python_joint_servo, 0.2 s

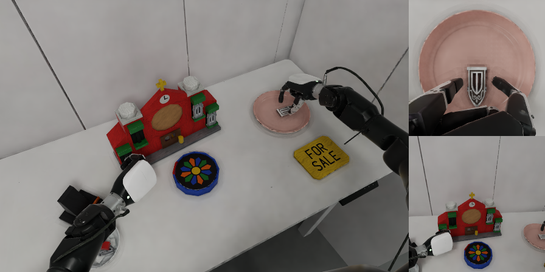R joints -34 -48 34 36 -18 9 21, 572 -431 39, 3 26 -97, 99 -10 1, 46, tips -10 117 178, -8 185 179, -9 118 108, -35 125 113, -59 129 105. L joints -42 39 -70 20 90 -3 21, 566 133 37, 78 8 -62, 10 -100 -1, 31, tips 8 123 181, 8 177 179, 12 122 112, 39 125 116, 64 129 106. Camera 92 140 789, 53 -28 -80, -46 -89 0
right.servo_j([-0.602, -0.836, 0.600, 0.630, -0.318, 0.161, 0.371])
right.gripper.move(0.046)
right.move_thumb(-0.010, 0.117, 0.178)
right.move_index(-0.008, 0.185, 0.179)
right.move_middle(-0.009, 0.118, 0.108)
right.move_ring(-0.035, 0.125, 0.113)
right.move_little(-0.059, 0.129, 0.105)
left.servo_j([-0.727, 0.684, -1.214, 0.345, 1.563, -0.051, 0.359])
left.gripper.move(0.031)
left.move_thumb(0.008, 0.123, 0.181)
left.move_index(0.008, 0.177, 0.179)
left.move_middle(0.012, 0.122, 0.112)
left.move_ring(0.039, 0.125, 0.116)
left.move_little(0.064, 0.129, 0.106)

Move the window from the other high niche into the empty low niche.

right.gripper.move(0.053)
left.servo_j([-0.737, 0.672, -1.218, 0.373, 1.560, -0.062, 0.387])
left.gripper.move(0.010)
left.move_index(0.008, 0.176, 0.179)
